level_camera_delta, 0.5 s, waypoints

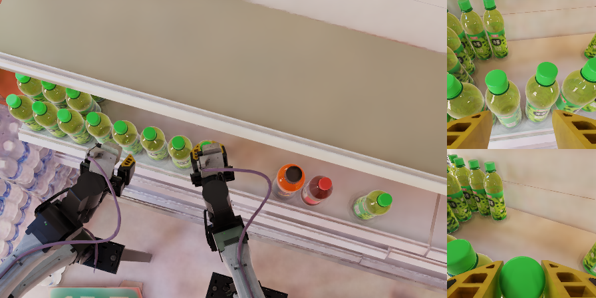R -37 1280 287, -20 28 94, 98 -1 21, 30. L -245 1245 261, 33 50 80, 92 -1 -38, 50. Camera 1495, 0 98 22, 100 0 0

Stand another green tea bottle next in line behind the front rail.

R502519496496500500470 L500500500500500500499
